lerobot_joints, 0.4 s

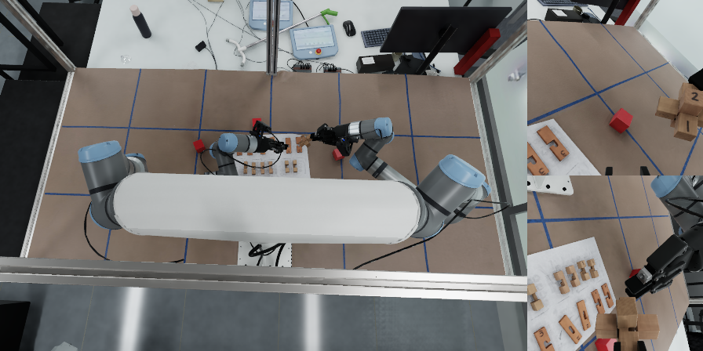R joints 51 -79 109 -17 133 -65, 418 -204 339, 11 81 -57, 26 53 81, 17. L joints -27 -127 -99 -143 -102 -52, 400 -71 277, 22 -78 -59, -65 -57 51, 28. Camera -181 -4 1635, 30 1 -95, 3 -100 -1
{"right_j1.pos": 50.6, "right_j2.pos": -78.7, "right_j3.pos": 109.0, "right_j4.pos": -17.2, "right_j5.pos": 132.7, "right_j6.pos": -65.3, "right_grip.pos": 20, "left_j1.pos": -26.9, "left_j2.pos": -126.8, "left_j3.pos": -99.5, "left_j4.pos": -142.7, "left_j5.pos": -101.8, "left_j6.pos": -52.3, "left_grip.pos": 32}

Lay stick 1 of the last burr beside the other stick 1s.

{"right_j1.pos": 50.6, "right_j2.pos": -78.7, "right_j3.pos": 109.0, "right_j4.pos": -17.1, "right_j5.pos": 132.7, "right_j6.pos": -65.3, "right_grip.pos": 0, "left_j1.pos": -31.9, "left_j2.pos": -129.1, "left_j3.pos": -99.0, "left_j4.pos": -151.9, "left_j5.pos": -114.3, "left_j6.pos": -44.5, "left_grip.pos": 32}
